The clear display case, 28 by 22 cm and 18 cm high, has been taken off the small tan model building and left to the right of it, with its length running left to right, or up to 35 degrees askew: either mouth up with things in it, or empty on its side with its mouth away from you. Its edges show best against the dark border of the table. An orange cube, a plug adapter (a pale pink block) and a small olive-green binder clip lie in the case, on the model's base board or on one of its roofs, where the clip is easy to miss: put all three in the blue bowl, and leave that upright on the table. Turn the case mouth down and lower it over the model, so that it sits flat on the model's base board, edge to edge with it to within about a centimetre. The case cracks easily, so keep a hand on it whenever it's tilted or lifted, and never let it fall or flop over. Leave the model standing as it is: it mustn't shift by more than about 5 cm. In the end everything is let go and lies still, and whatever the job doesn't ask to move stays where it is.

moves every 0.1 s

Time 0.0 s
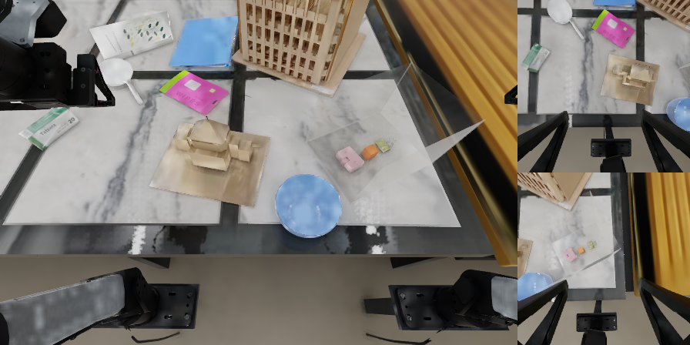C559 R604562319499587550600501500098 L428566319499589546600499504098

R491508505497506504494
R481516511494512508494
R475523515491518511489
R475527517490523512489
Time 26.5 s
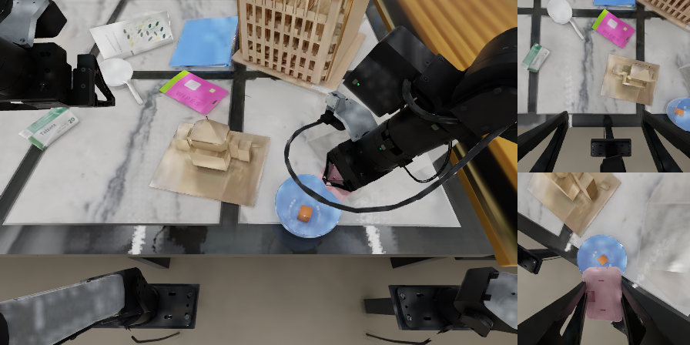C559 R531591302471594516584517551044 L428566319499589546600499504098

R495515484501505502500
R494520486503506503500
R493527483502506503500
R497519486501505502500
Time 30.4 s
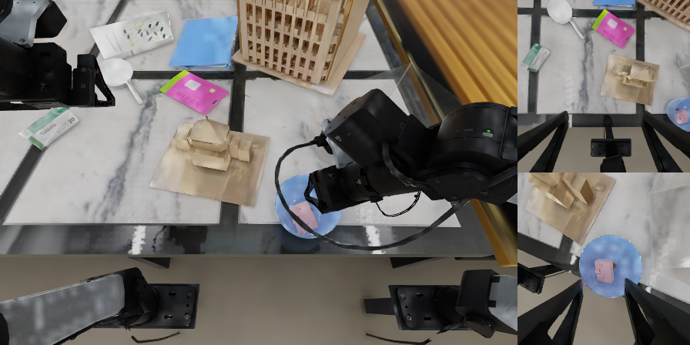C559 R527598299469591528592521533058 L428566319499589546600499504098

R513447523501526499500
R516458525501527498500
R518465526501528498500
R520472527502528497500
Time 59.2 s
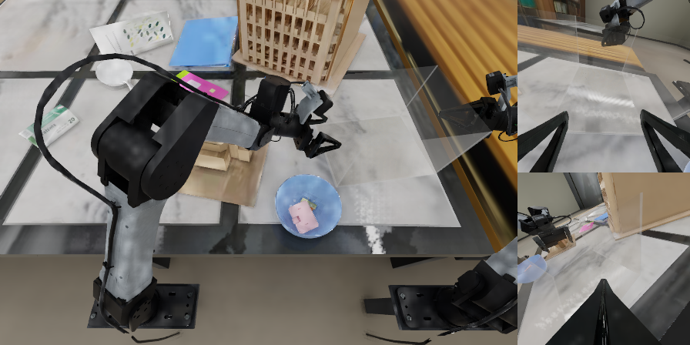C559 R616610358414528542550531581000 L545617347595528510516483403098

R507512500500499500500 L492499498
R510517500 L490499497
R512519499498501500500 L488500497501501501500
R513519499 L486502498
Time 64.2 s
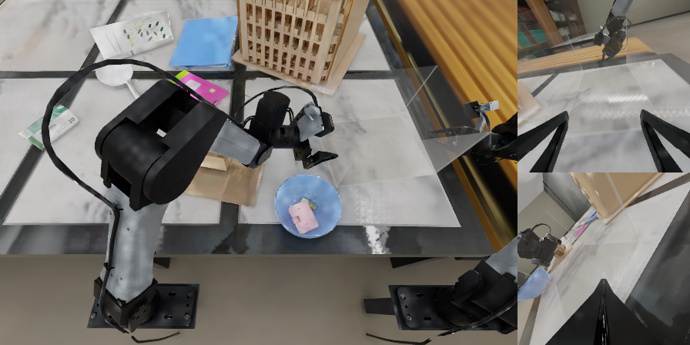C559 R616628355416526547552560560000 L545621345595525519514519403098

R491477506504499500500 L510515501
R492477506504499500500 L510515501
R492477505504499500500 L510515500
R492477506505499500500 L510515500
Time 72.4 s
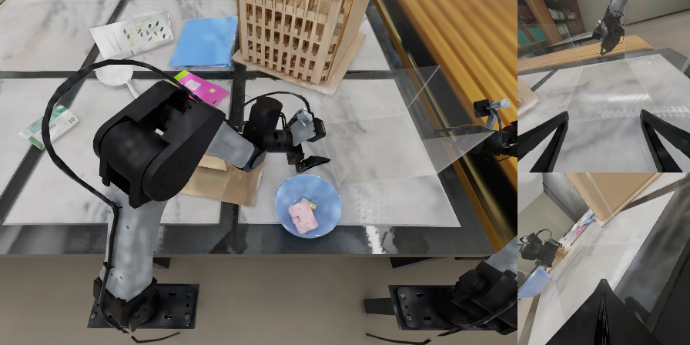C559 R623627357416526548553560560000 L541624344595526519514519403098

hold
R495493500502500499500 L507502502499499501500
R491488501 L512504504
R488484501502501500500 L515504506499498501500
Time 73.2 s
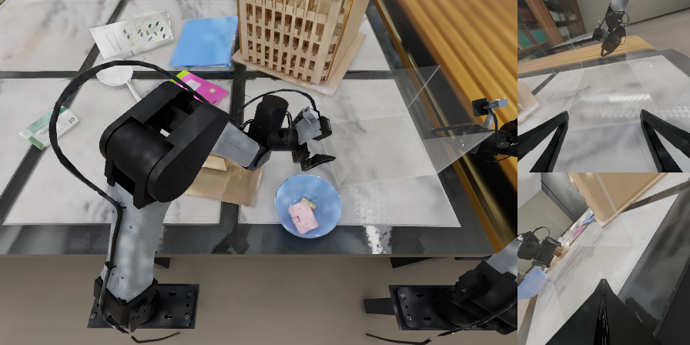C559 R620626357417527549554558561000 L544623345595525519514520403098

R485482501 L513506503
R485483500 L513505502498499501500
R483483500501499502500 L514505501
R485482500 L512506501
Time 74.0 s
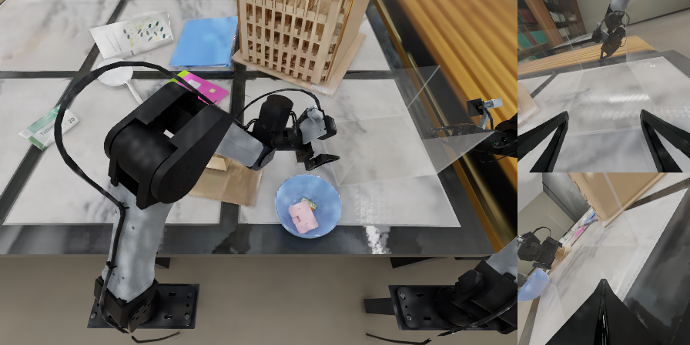C559 R618627357416526548553559560000 L547622345595525519514521403098

R490483500 L508507502
R490483500 L508507502
R490483501503499501500 L508507502
R490483501 L507506500
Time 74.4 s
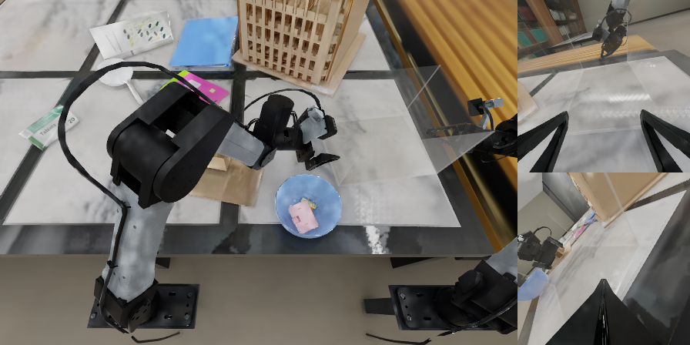C559 R618626357417526549554559561000 L547623346595525520515520403098

R490483500 L507504499
R490483500 L506503499
R490483500 L506503499
R490483500 L506502499
R489483500 L506503499
R490483500 L506503499
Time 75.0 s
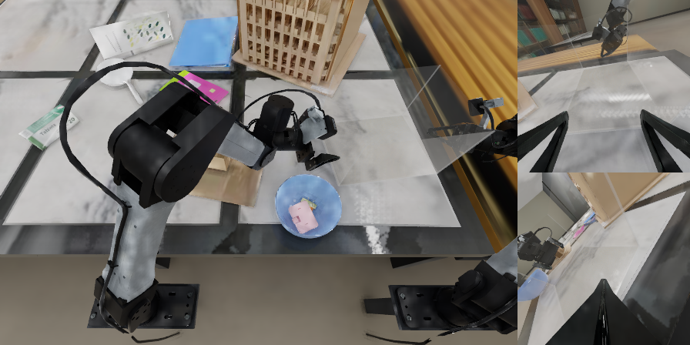C559 R618626357417526549554558561000 L547624346595526520515519403098

R490485500 L506502499
R490487500 L506502499
R490487500 L506502499
R490487500 L506502499
R490487500 L506502499
R490487500 L506502499
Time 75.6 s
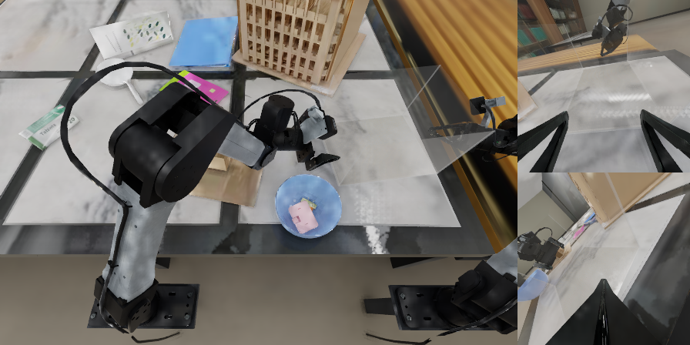C559 R618625357417526549554557561000 L547624346595526520515519403098

R490489500 L505502499
R489490500 L505501498
R489492501 L505501498
R489493501 L505501498
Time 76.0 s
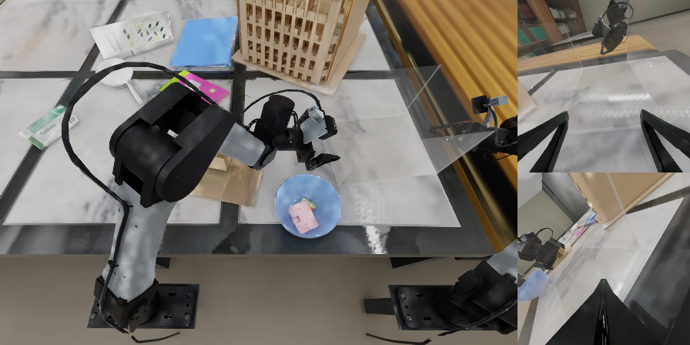C559 R618624357417526550555557561000 L547624346595526520515519403098

R489493501 L505501498
R489493501 L505501498
R489493501 L505501498
R489493501 L505501498
R489493501 L505501498
R489493501 L505501498
R489493501 L505501498
R489493501 L505501498
R478499499497497504500 L515492489502504498500
R467505497495494506500 L524483481503507496500
R465506496494494507500 L525481480503508495500
R462502497492494510500 L528475479505509493500
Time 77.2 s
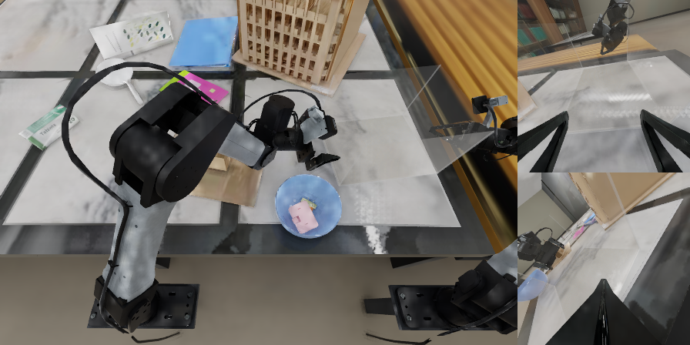C559 R618624357417526550555556562000 L547624346595526520515519403098

R458497498490494512500 L531468477506510490500
R459486500487495514500 L530458477507510487500
R459475500485496517500 L529449478507510485500
R458471501483497518500 L527446478507510484500
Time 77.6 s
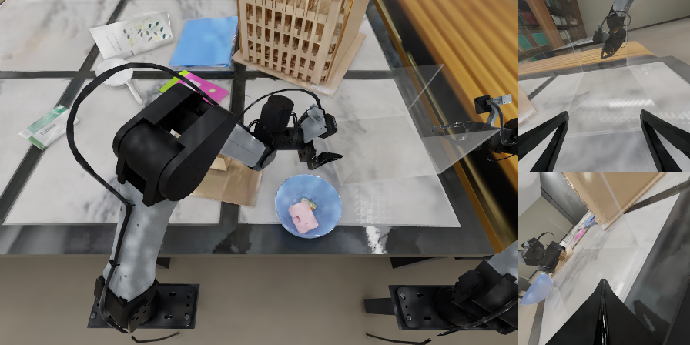C559 R619623356418526550554562557000 L548622346596521518515518403098

R457469502483497518500 L525449479506509484500
R456464501481497519500 L523450479500508484500
R457460499481498520500 L522453477493507485500
R458461498481498519500 L522459475486505485500
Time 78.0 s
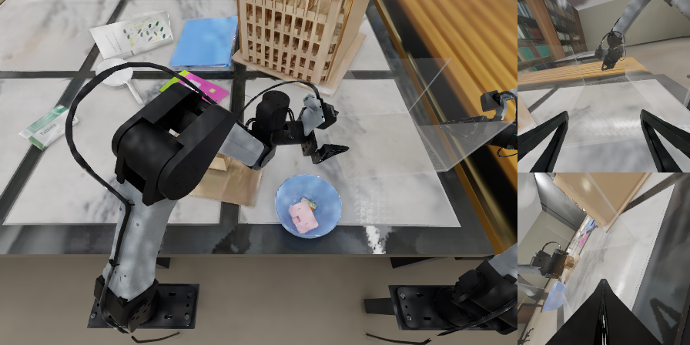C559 R620616355418526551550576542000 L549612345599506514513512402098

R459462497482499519500 L522462474482504485500
R460465496482499519500 L521467472479503486500
R460468495481499518500 L521471470476503487500
R461470494479500518500 L522474469475502490500
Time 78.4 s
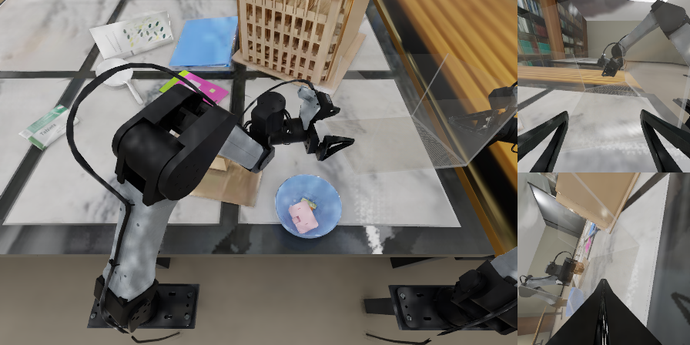C559 R620610353419525552543586526000 L549606343599497515515490402098

R463471494478500518500 L523472468474502492500
R463471493476500518500 L523468468476503494500
R463475493474500517500 L523458469478502494500
R462478493473499516500 L521451472480502494500
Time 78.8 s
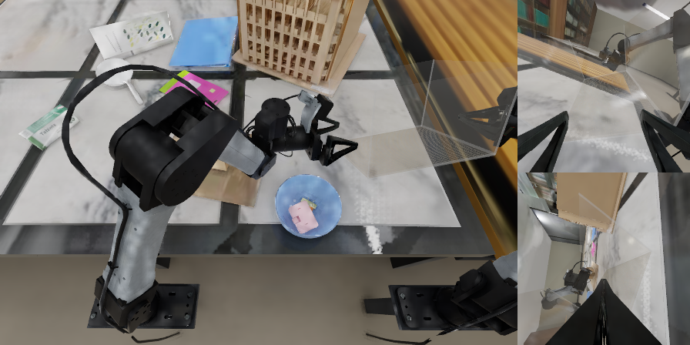C559 R621603351420525555533594505000 L551609338599504514515460410098

R462481491471499516500 L520448475482501494500
R462486490469498516500 L519448479482501495500
R461489491468498514500 L517449482483500495500
R461491491469497512500 L516451486483499494500
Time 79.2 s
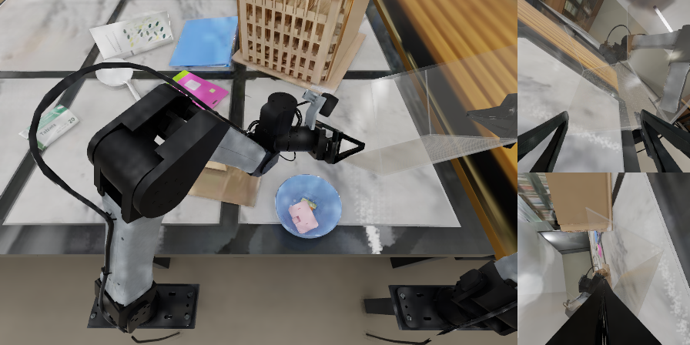C559 R622600349421525556517597480000 L552607332599512508513437423098

R462492490468497511500 L516452490484498494500
R463495488468497510500 L515454493483498493500
R464497488469497510500 L516455498484496493500
R465498488470497510500 L516458502484496493500
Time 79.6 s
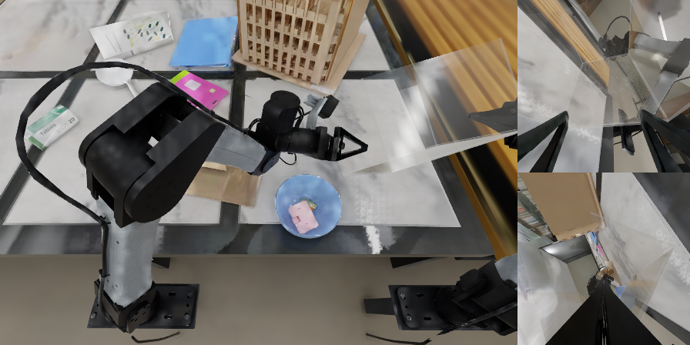C559 R622600347422532553508590457000 L552607327599514499511420441098

R466499488472498511500 L516460505483495493500
R467500489474498511500 L517463509483494493500
R468501489476499511500 L517466512482493493500
R468504490477498512500 L517473514483494493500
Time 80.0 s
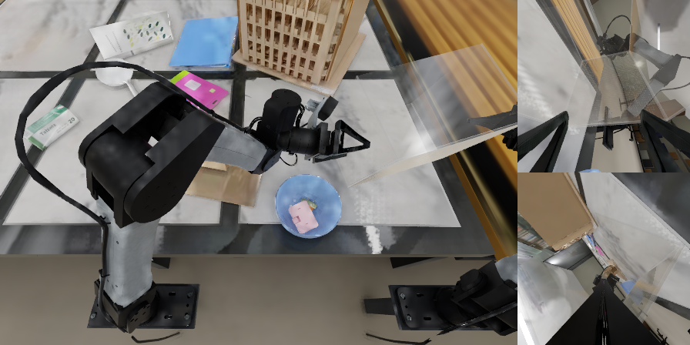C559 R622602345422537551499581441000 L552606325599513493509408461098

R468506491477498512500 L517481515483495493500
R467507492478498512500 L516486516487496494500
R465509493477498514500 L516489515490497496500
R465511496478498515500 L517492515495497497500
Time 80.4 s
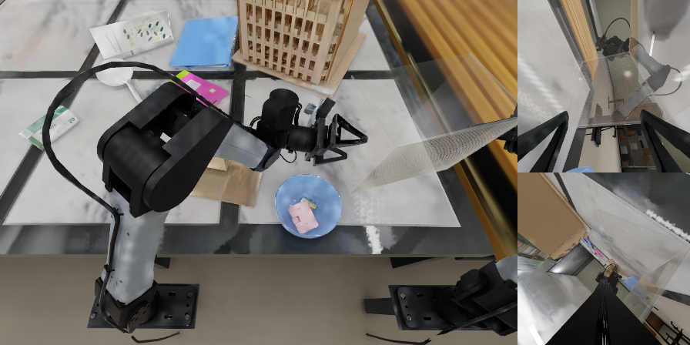C559 R623605343423541548494571430000 L552607327599509486506403477098

R465514497479498516500 L518496514499497498500
R464518498479498517500 L519500512502497499500
R464521499479498517500 L520502511503497500500
R464523498481498515500 L521505509504496500500
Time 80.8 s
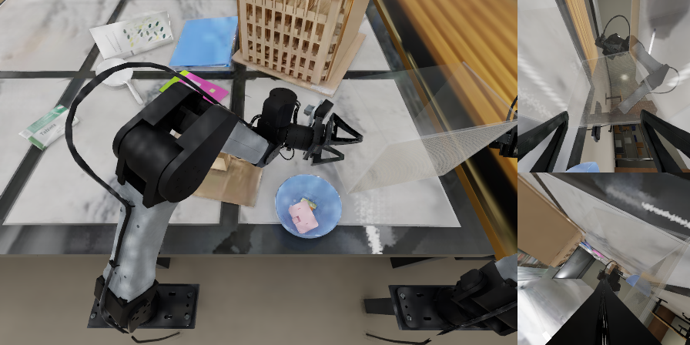C559 R623609343422542546488562422000 L551610329598509481506402481098

R463525497483497513500 L520509508504495500500
R474520498487498510500 L513512504502496501500
R483520498489498507500 L507516501500498502500
R484520497490497505500 L506516500
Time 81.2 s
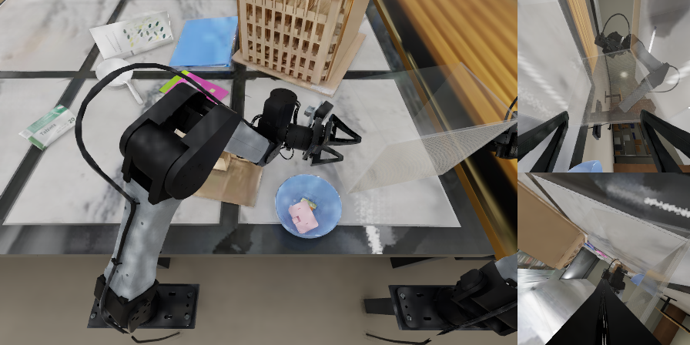C559 R623610344422540548482559422000 L551611329597509479506402482098

R489519497491497505500 L502514498500499502500
R494518498492497504500 L498511498
R498517499493497503500 L495509497
R501516500494497502500 L492509496500499502500
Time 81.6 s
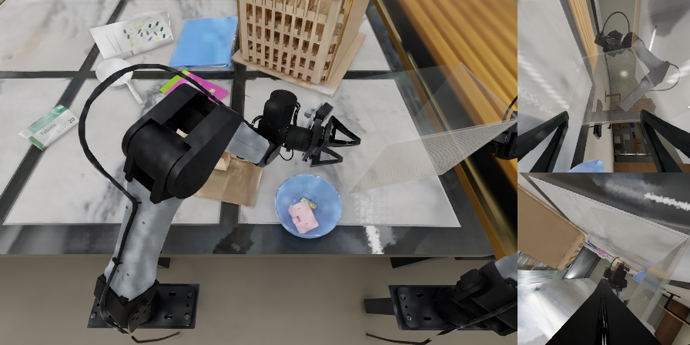C559 R623610344421539547479556420000 L551613329597510478506402482098

R503515500496497501500 L490509495
R507514501497498499500 L488508495499500502500
R510513502499499498500 L487505495
R512512503499499497500 L486502496
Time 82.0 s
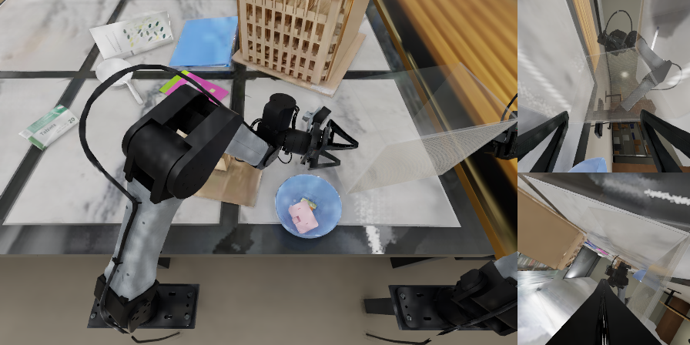C559 R623610344420538546479554419000 L551615328597511479508402484098

R513511502 L485500496500501500500
R512513501 L487498496
R511514500 L488496497
R511514500 L489496497
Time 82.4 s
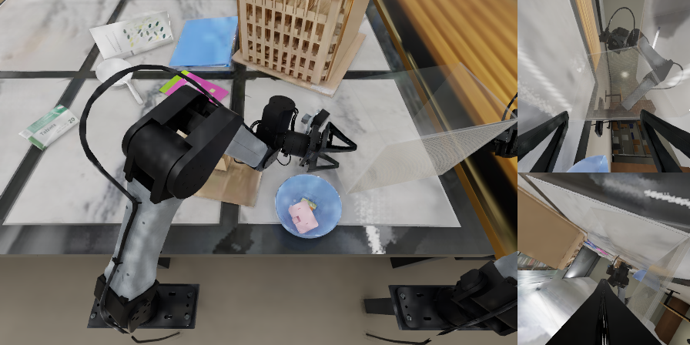C559 R624610345420538546479555419000 L550616327597512478508402485098

R510514499 L489495498
R510514499 L489495498
R510514499 L489496498
R510514499 L489495498
R510514499 L489495498
R510514499 L489495497
R510514499 L489496498
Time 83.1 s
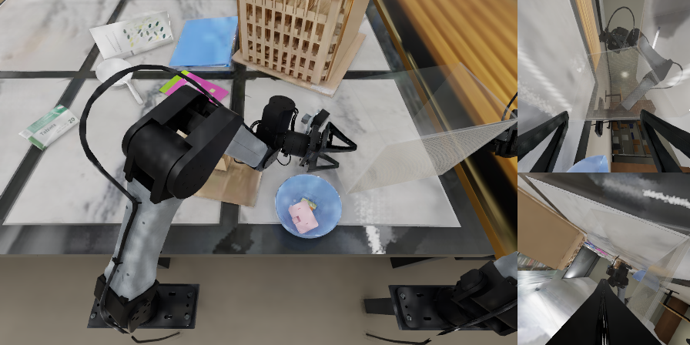C559 R624610345420538546480554419000 L550616327597512478508402485098

R507512499 L489496498
R506507499 L489495498
R505503500 L489495497
R504502500 L489495498
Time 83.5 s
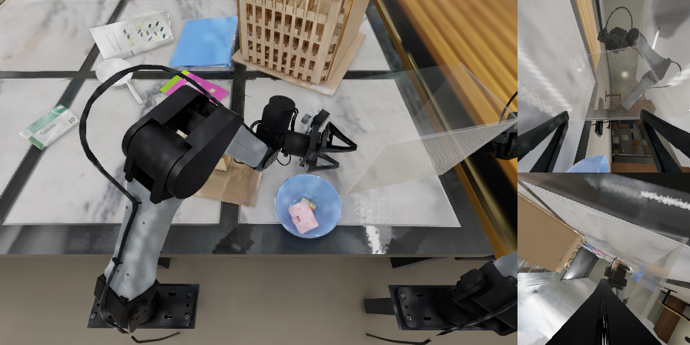C559 R625613345420540544481553417000 L550616327597512478508402485098

R504502500 L489495498
R503502500 L489495498
R503502500 L489495498
R504502500 L489495498
R503501500 L491493499
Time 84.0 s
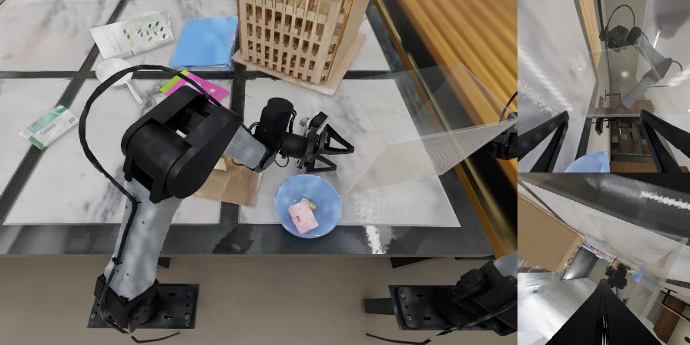C559 R625613345420540544481553417000 L549618326597512477509401486098

R503502500 L494491500503501498500
R503502500 L497490500503501498500
R503502500 L499493500
R503501500 L499496500
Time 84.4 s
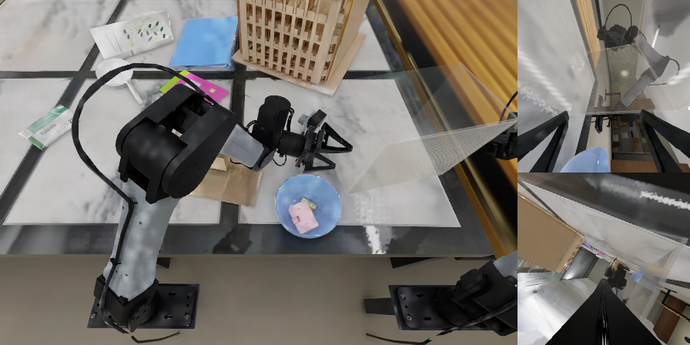C559 R625613345420540544481553417000 L547616326597511477508402485098

R503501500 L499496501
R503501500 L499497501
R503502500 L499497501
R503502500 L500497501
R503501501 L500497501
R502501501 L500497501
R502501501 L500497501
R502501500 L500497501
R502501500 L500497501
R502501501 L500497501
R502501501 L500497501
R502501500
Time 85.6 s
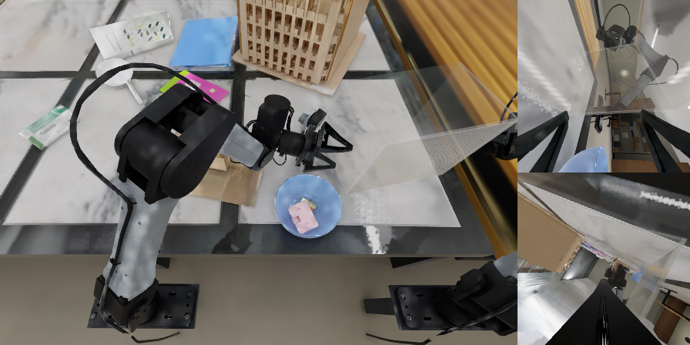C559 R625613345420540544481553417000 L547615326597511477507402484098

R502501501
R502501500
R502501500
R502501501508498497500 L500500501504498500500
R502501502515495494500 L501500501507497500500
R502501502521493492500 L502501502509496500500
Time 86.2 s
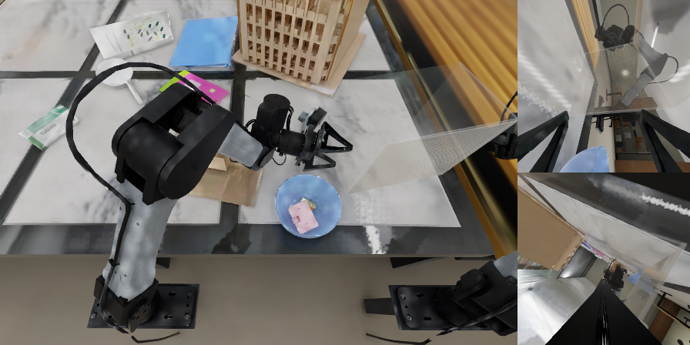C559 R625613345420540544486559421000 L547614326597511478506402479098

R501501503524492491500 L503502503510496500500
R501500503526492491500 L503504502510495501500
R501500503526491490500 L503505501510495501500
R501500503526491490500 L504505501511496502500
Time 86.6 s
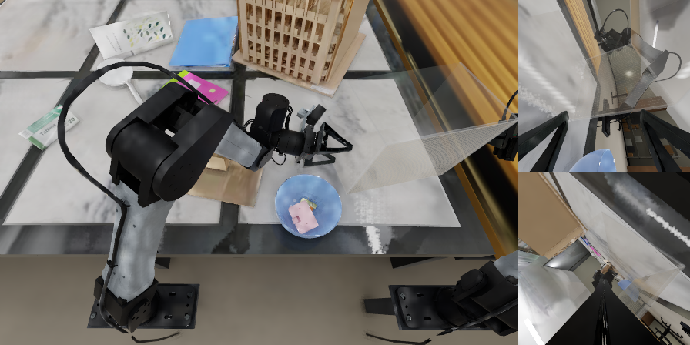C559 R625613345419538545500577436000 L547614328598512483506405469098

R501500503527492491500 L504505501511496502500
R501500503527492491500 L504504501511496501500
R501499503527492491500 L504504500511496501500
R500499503527492491500 L504505499511496502500
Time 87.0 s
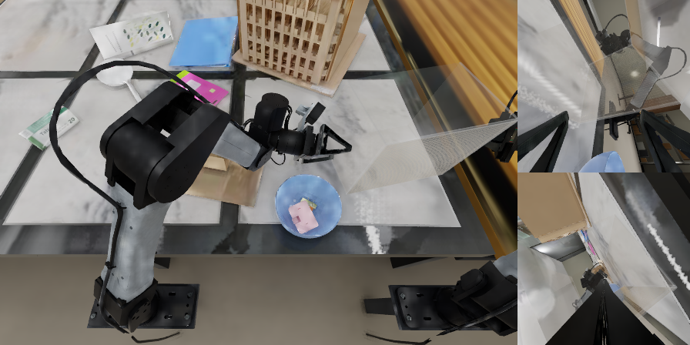C559 R625613345419536547513588455000 L547614329598514487508409460098

R500498503527493491500 L505504498511496502500
R501497503527493490500 L505504498511497502500
R500498503527493490500 L505505497511497502500
R500498503527493490500 L504506497511497503500
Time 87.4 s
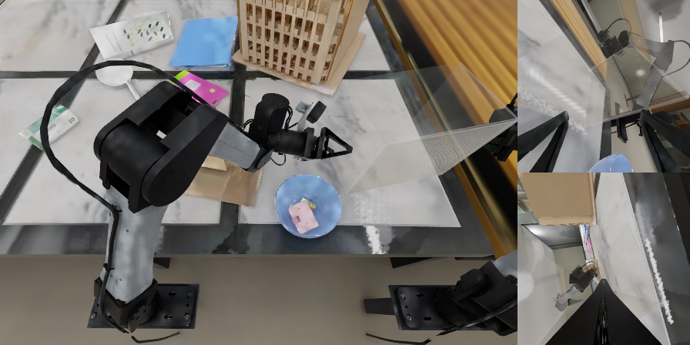C559 R625613346419533548528595483000 L547614329598516492509415448098

R500499503527494491500 L504506497511497503500
R500500503526494491500 L505505498511497503500
R500500502526494491500 L505505498511497503500
R500500502526494490500 L505506498511497504500
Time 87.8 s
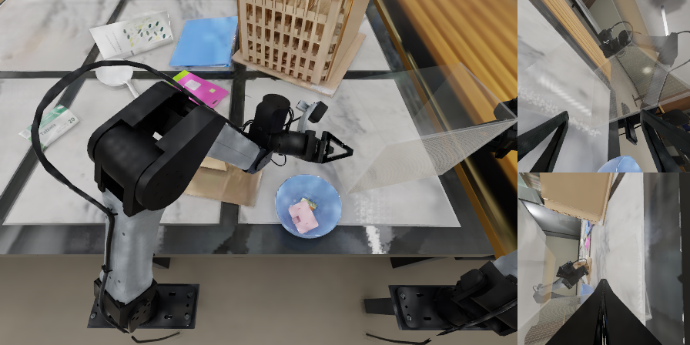C559 R625613346418530549539592510000 L547614330598517496512422439098

R500499502527494490500 L504506498511497504500
R499499502526494490500 L504506498511497503500
R499500502526494491500 L504506498511497503500
R499500502526495491500 L504507498510497504500
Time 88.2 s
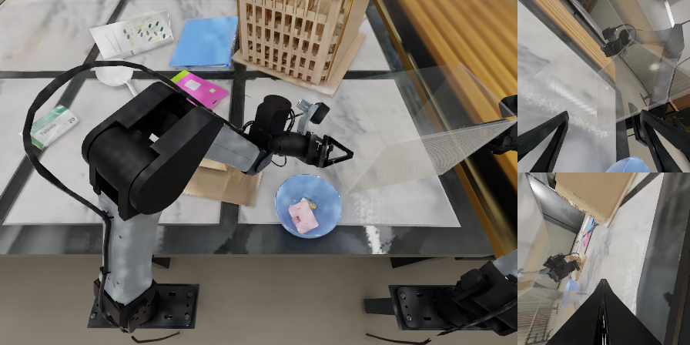C559 R625613347418527550547581535000 L547615330598519501514430430098

R499500502526495490500 L505506498511498504500
R499498502527495490500 L506505498511498504500
R498499502527495490500 L507505499511498504500
R497499502527496490500 L509506498511498505500
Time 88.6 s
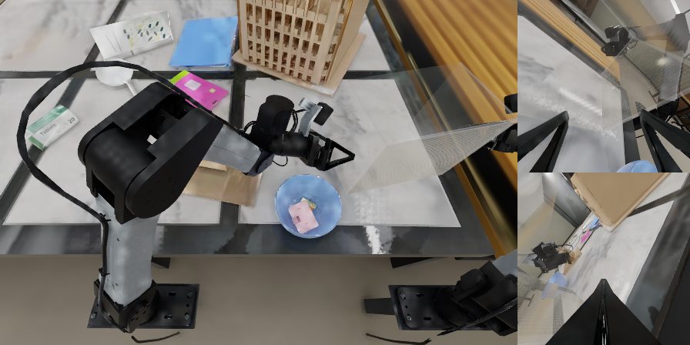C559 R625612347417524551553563557000 L548615331598521504517439423098

R495500501526496490500 L510506499511498505500
R492500500525496490500 L512503499510498503500
R491499500526496489500 L513500500508498502500
R490497499519497493500 L512499501505499502500
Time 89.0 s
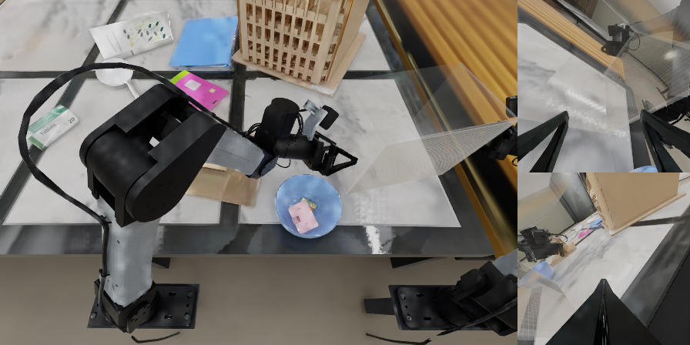C559 R624614347418522552556544570000 L549616330597524507519446418098

R489494499512497496500 L511498501503499501500
R487493499508498498500 L511496502
R485493499505498499500 L512495502
R486492499503498499500 L512495502
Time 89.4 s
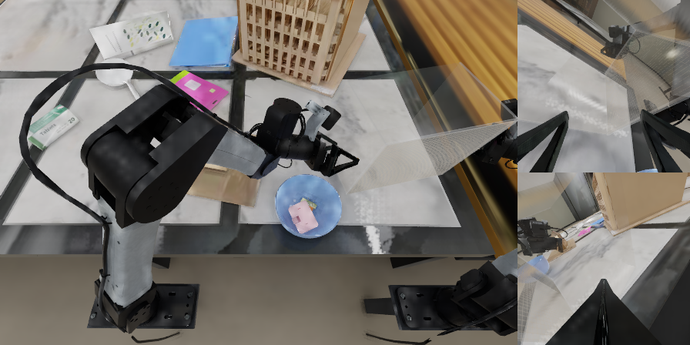C559 R622616346417521552555536575000 L550616330597524508520447417098

R490488500503499499500 L511497502
R493487500503500499500 L510498501
R493487500 L509499501
R493487500 L509500501
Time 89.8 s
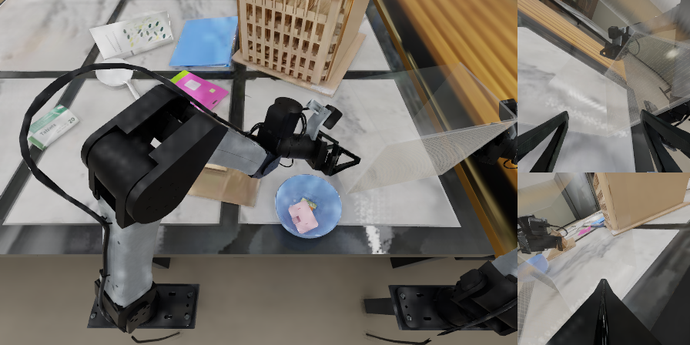C559 R621617346417521551555534576000 L551615330597524508520448417098

R493487500 L509500501
R493487500 L509499501
R493487500 L509500501
R494489500 L509500501
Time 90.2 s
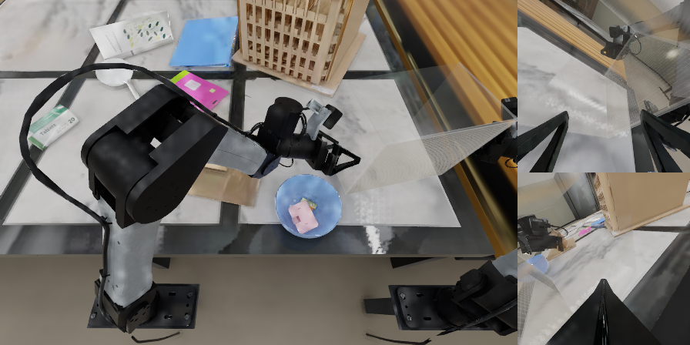C559 R621615346417521552556532576000 L551615330597524508520448417098

R495493501 L509500501
R496497500 L509500501
R496499500 L509500500
R495499500 L508499500
